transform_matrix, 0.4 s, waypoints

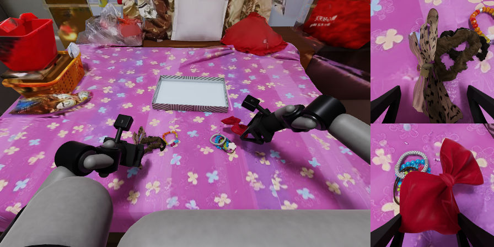R 481 -150 73, 32 50 -81, 83 -55 -1, 54. L 422 241 53, 63 -16 -76, -24 -97 0, 77. Base. Camera 63 59 556, 69 1 -72, 0 -100 -1
right matrix: 0.456 0.832 0.317 0.481 0.669 -0.555 0.495 -0.150 0.588 -0.014 -0.809 0.073; gripper: 0.054
left matrix: 0.735 -0.245 0.632 0.422 -0.189 -0.970 -0.156 0.241 0.651 -0.005 -0.759 0.053; gripper: 0.077
base: 0.000 0.000 0.000

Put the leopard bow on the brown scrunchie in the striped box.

right matrix: 0.455 0.832 0.317 0.481 0.669 -0.555 0.495 -0.150 0.588 -0.013 -0.809 0.073; gripper: 0.049
left matrix: 0.723 -0.269 0.636 0.427 -0.206 -0.963 -0.172 0.243 0.659 -0.007 -0.752 0.040; gripper: 0.078
